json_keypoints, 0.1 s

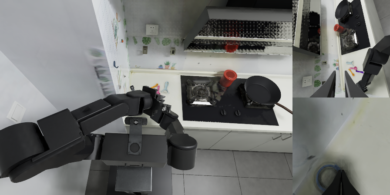R 564 89 13, 60 37 -71, 52 -85 -1, 1. L 173 -101 661, 49 -67 -56, -69 9 -72, 13. Camera -185 -45 1271, 51 1 -86, 5 -100 1
{"right": {"points": [491.7, 43.8, 98.4, 558.0, 97.7, 13.6, 569.2, 79.5, 13.3]}, "left": {"points": [114.9, -20.1, 728.0, 162.0, -99.1, 649.0, 184.8, -102.2, 672.7]}}

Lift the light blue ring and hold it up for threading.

{"right": {"points": [494.4, 39.1, 111.9, 563.2, 91.8, 28.3, 573.4, 74.7, 28.3]}, "left": {"points": [115.1, -20.0, 727.9, 162.0, -98.8, 648.7, 185.3, -102.0, 672.9]}}
